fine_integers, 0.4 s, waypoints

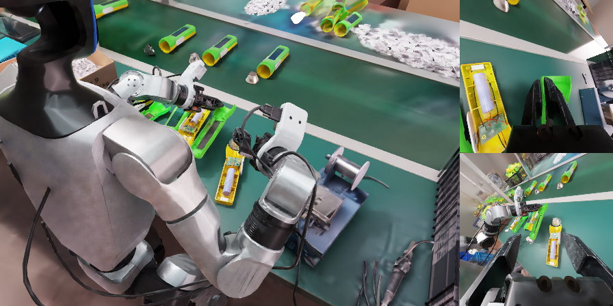R 216 -171 187, 58 71 -39, 48 -69 -54, 64. L 363 -1 86, 68 -48 -56, -13 -82 55, 3. Camera -180 -361 629, 57 35 -74, 52 -85 0
21580,-17149,18748,-21108,-2729,-10292,6404,36261,-98,8632,23467,1286,9837,347

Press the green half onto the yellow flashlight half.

23852,-11318,16736,-17279,-327,-8555,6374,36940,-930,13324,17586,1855,8647,0
